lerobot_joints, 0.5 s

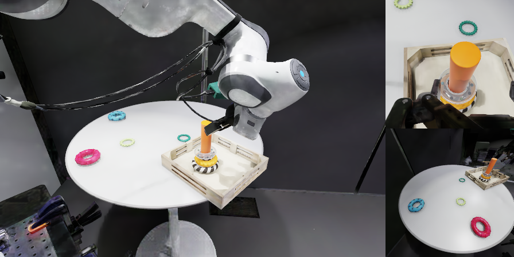R joints -17 40 -7 -88 53 106 52, 675 -94 185, 14 71 -69, 99 -17 4, 88. Camera 179 -482 529, 62 62 -48, 72 -70 1
{"j1.pos": -16.8, "j2.pos": 39.8, "j3.pos": -7.1, "j4.pos": -87.9, "j5.pos": 52.5, "j6.pos": 105.8, "j7.pos": 51.9, "grip.pos": 99}

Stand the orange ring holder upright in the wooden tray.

{"j1.pos": -18.3, "j2.pos": 37.9, "j3.pos": -8.7, "j4.pos": -86.0, "j5.pos": 48.9, "j6.pos": 100.3, "j7.pos": 54.1, "grip.pos": 100}
